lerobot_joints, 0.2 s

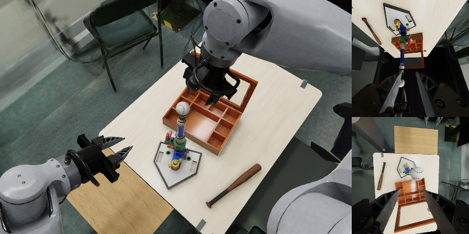R joints 37 -19 -28 -112 21 19 83, 360 -233 381, 8 17 -98, 94 32 13, 48. L joints 83 -74 -80 -121 -165 -45 78, 365 -23 313, 22 -84 -49, 97 26 0, 31. Camera 91 -19 902, 41 -23 -88, -48 -88 0
{"right_j1.pos": 36.8, "right_j2.pos": -19.3, "right_j3.pos": -27.8, "right_j4.pos": -111.6, "right_j5.pos": 21.2, "right_j6.pos": 18.5, "right_j7.pos": 82.5, "right_grip.pos": 62, "left_j1.pos": 83.1, "left_j2.pos": -73.7, "left_j3.pos": -80.2, "left_j4.pos": -120.5, "left_j5.pos": -165.5, "left_j6.pos": -45.2, "left_j7.pos": 78.3, "left_grip.pos": 40}

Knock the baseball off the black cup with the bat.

{"right_j1.pos": 37.5, "right_j2.pos": -15.8, "right_j3.pos": -28.1, "right_j4.pos": -112.7, "right_j5.pos": 18.3, "right_j6.pos": 11.0, "right_j7.pos": 83.5, "right_grip.pos": 63, "left_j1.pos": 86.8, "left_j2.pos": -72.1, "left_j3.pos": -84.9, "left_j4.pos": -120.7, "left_j5.pos": -167.0, "left_j6.pos": -42.3, "left_j7.pos": 78.4, "left_grip.pos": 41}
